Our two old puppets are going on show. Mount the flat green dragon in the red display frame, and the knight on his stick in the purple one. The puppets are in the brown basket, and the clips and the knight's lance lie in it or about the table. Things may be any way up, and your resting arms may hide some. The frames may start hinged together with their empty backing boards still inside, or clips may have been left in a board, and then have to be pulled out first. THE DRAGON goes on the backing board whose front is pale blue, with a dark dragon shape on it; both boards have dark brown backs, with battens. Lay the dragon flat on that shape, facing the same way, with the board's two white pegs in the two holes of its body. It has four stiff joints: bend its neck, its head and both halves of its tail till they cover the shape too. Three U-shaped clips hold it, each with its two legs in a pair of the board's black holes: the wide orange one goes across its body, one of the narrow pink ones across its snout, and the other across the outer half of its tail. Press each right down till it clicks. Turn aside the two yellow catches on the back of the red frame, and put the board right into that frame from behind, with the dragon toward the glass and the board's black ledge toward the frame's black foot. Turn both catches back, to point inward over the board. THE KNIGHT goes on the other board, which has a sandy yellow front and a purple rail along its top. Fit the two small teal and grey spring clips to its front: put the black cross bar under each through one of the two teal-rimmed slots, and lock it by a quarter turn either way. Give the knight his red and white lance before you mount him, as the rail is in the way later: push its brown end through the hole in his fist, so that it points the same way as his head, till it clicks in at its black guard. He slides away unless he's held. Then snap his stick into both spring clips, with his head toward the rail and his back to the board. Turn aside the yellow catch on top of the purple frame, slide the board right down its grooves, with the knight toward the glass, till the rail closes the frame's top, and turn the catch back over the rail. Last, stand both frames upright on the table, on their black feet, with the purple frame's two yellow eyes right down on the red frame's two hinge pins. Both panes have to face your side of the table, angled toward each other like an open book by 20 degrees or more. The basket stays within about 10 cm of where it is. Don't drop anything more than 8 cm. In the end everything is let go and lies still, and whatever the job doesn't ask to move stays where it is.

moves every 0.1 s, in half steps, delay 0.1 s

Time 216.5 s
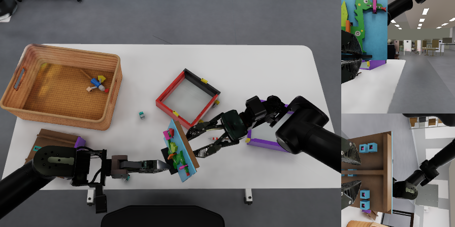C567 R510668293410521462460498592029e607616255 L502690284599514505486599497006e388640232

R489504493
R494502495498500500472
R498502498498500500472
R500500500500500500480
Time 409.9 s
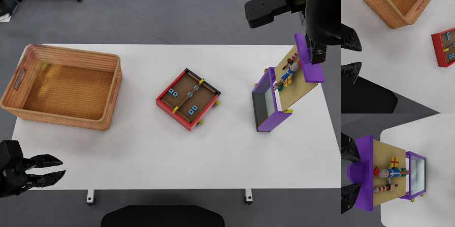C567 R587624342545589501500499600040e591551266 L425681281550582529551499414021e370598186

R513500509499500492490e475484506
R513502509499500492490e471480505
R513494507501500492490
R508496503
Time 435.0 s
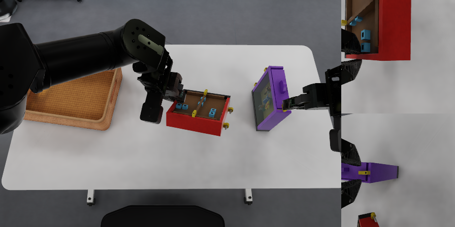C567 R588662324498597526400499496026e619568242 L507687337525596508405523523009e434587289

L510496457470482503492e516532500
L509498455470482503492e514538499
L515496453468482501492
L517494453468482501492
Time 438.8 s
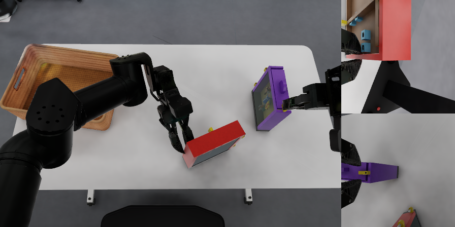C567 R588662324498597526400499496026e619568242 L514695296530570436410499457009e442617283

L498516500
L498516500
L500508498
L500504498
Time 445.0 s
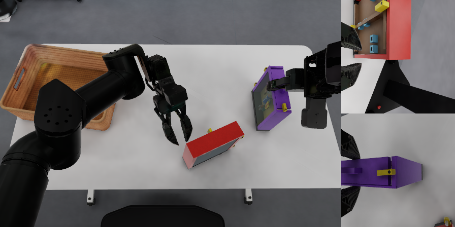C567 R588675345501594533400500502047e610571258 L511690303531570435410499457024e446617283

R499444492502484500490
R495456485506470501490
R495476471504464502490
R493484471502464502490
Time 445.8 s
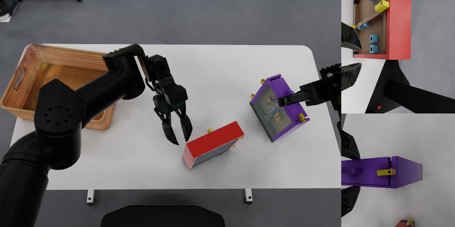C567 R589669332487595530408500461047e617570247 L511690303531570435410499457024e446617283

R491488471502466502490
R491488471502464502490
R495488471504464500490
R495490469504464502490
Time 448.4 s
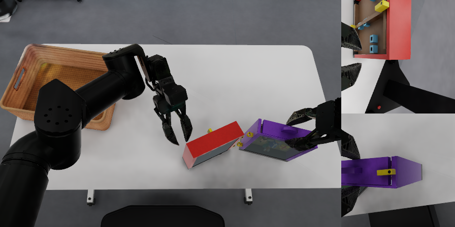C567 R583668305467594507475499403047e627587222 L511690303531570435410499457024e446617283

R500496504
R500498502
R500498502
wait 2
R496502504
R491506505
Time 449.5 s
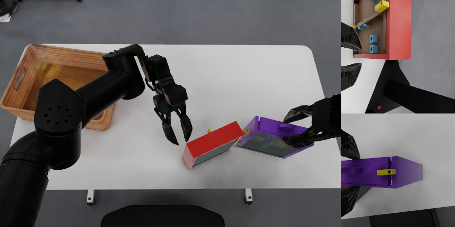C567 R581668307467594509475500403047e627584224 L511690303531570435410499457024e446617283

R496508498
R500506496
R500504496
R500504496
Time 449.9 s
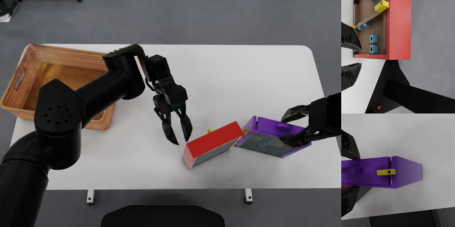C567 R580669307467594509475500403047e627583226 L511690303531570435410499457024e446617283

R500504496
R500504496
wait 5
R500506500
R500512500
R502510500
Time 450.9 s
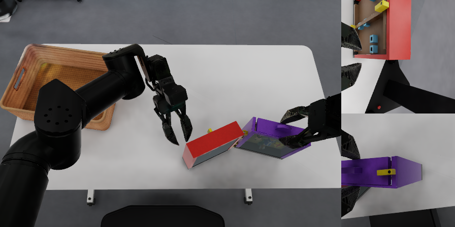C567 R580670307467594508475499403047e627583226 L511690303531570435410499457024e446617283

R500510502
R500512502
R500510500
R500504500
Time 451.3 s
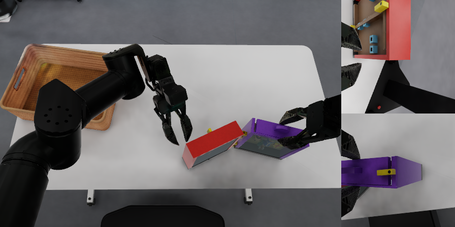C567 R580673307467594508475500403047e626583226 L511690303531570435410499457024e446617283

hold
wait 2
R498506500
R500512500
R500512500
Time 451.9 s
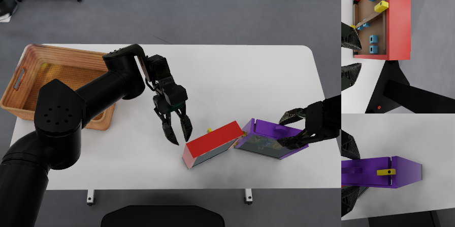C567 R580674307467594508475500403047e626583227 L511690303531570435410499457024e446617283

R500512500
R500514500
R500512498
R502506498
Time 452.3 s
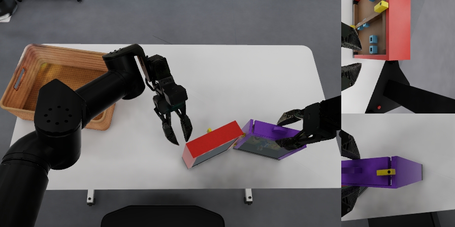C567 R580676307467594508475500403048e626582228 L511690303531570435410499457024e446617283

R504504498
R504504498
R502504498
R502504498
R504504498
R502504498
R502504498
R502504498
R502504498
R502504498
R502504498
R502504498
R502502498 L472488501
R500500500 L444476500
L455482504
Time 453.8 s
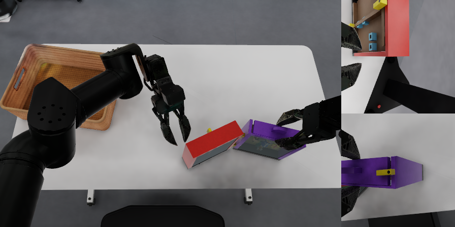C567 R579676307467594508475500403047e626582228 L508689302531569435410500457024e442616283

R502502500500500500514 L462482498
R502502500500500500514 L450476495
R500500500500500500512 L435472504
R506474499500500500506 L442472500
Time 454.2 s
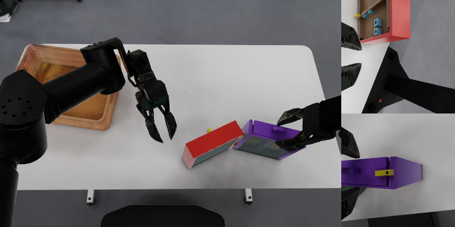C567 R580676307467594508475499403057e626582227 L497684303531570435410500456024e430612284

R515450495 L446474497
R503438490505502507500 L466486499e474474501
R488440483507506511500 L490496499e496480504
R461458468508510517500
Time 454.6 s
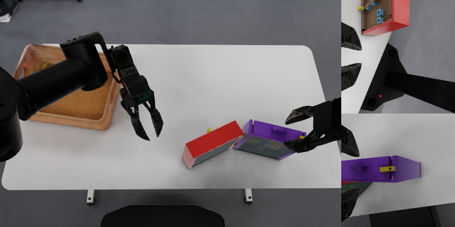C567 R582668304465593508473499404060e627588220 L489680303531569435410500456024e421607284

R446472462512512521500
R448484463510510519500
R450484461508510519500e486548438
R446482456508512521500e481546432
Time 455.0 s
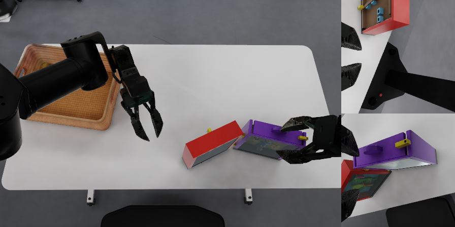C567 R573663297455587518465501406060e626603207 L488680303531570435410499457024e422606284

R452488457506512517500
R455488463509510515500
R459486468509508515500
R465490470505508515500 Le504488504
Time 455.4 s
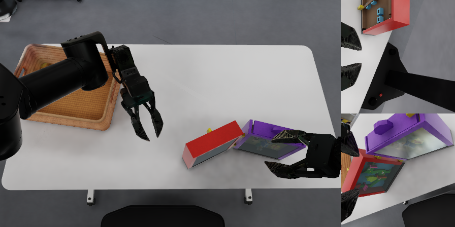C567 R563661289447580526457501410060e622612195 L489680303531570435410499457024e422606284

R472492477505506511500e482512460 Le506486505
R482494484503504506500e489502471 L496502500
R485494486501504506500
R485494488501504506500
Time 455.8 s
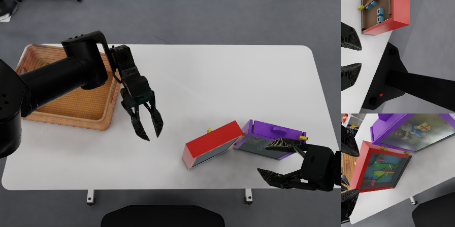C567 R558660285443576530454500411060e618616187 L489680303531570435410499457024e422605285

R485496488503502506500
R487496489504502504500
R489496491502504504500
R489496491e494496483
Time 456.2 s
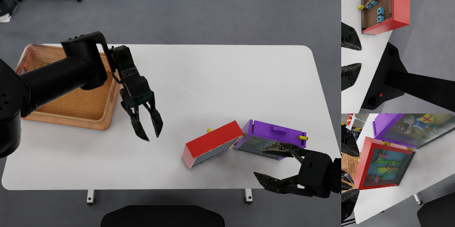C567 R556659283440573533452500413060e615618183 L488680303531570435410499456024e422605285

R491496493502502504500e496492483
R494496495
hold
hold
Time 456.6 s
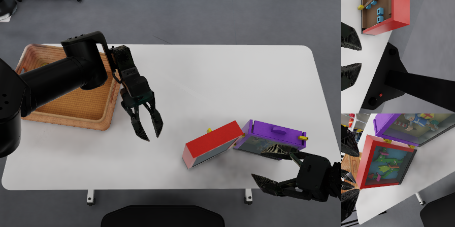C567 R554659282440572534450499413060e614617181 L489680303531570435410499457024e422605285

hold
hold
hold
hold
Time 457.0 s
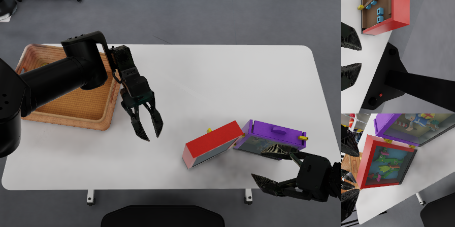C567 R554658282440572534450499413060e614617181 L489680303531570435410499457024e422605285

hold
hold
hold
hold
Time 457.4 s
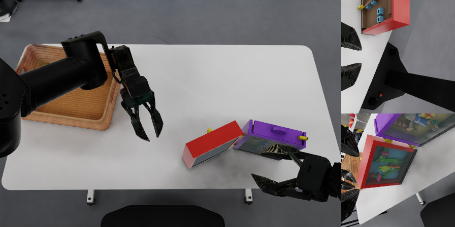C567 R554658282440572534450499413060e614617181 L489680303531570435410499457024e422605285

hold
hold
hold
hold
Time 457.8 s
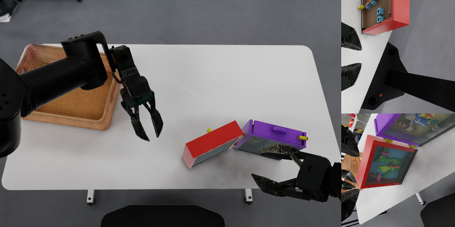C567 R554658282439572534450499413060e614617181 L489680303531570435410499457024e422605285

done
